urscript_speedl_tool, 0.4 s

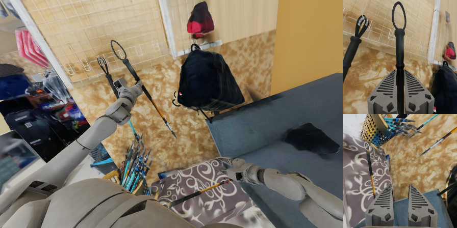R 155 610 482, -44 48 76, 14 -80 59, 59. L -229 20 719, 7 -25 97, 97 -22 -13, 24. Base. Head 35 27. Camera 1152, -10 38 92, 97 26 0

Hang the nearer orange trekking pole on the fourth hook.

speedl(in_tool([0.000, 0.000, 0.000, 0.00, 0.00, 0.00]), a=5) # right
rq_move(127) # right
speedl(in_tool([-0.012, -0.025, 0.048, 0.00, -0.01, 0.01]), a=5) # left
rq_move(255) # left
set_base([0.000, 0.000, 0.000])
set_head([0.00, 0.00])
